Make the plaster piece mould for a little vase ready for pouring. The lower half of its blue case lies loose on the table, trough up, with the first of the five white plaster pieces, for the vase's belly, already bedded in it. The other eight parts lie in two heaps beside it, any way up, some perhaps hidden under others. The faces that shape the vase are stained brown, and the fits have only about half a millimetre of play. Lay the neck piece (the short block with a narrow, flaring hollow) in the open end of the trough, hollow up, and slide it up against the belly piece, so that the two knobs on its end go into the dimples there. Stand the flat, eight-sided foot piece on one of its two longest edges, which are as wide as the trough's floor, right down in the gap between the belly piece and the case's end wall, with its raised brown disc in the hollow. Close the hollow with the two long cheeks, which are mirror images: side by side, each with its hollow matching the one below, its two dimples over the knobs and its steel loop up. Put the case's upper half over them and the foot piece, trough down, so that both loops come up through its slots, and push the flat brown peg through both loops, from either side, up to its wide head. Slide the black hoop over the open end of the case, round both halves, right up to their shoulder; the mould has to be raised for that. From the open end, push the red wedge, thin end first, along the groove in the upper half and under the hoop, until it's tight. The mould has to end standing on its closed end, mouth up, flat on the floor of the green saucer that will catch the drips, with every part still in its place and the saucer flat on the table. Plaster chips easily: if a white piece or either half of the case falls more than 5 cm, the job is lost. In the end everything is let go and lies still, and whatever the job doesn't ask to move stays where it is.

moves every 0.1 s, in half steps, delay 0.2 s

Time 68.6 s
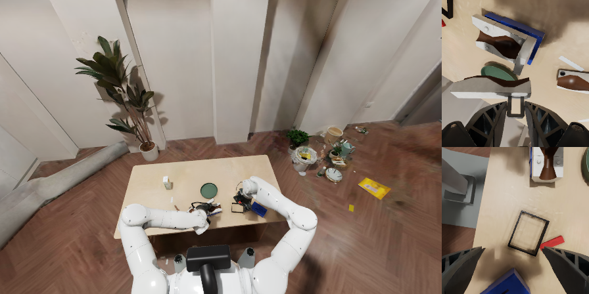C547 R537783384482598498471497596071e592698323 L474780386496573569414533461020e410692329

L531500518502512526490
L521500517503508522490
L511498511501504512490
L509498511499504510490
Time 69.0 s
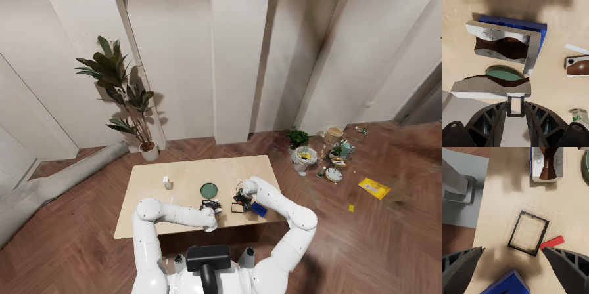C547 R537783384482598498471497596071e592698323 L480780389488571569406514469020e422690335

L510500509499504512490
L513500511501506514490
L512502509499506514490
L511500511499504512490
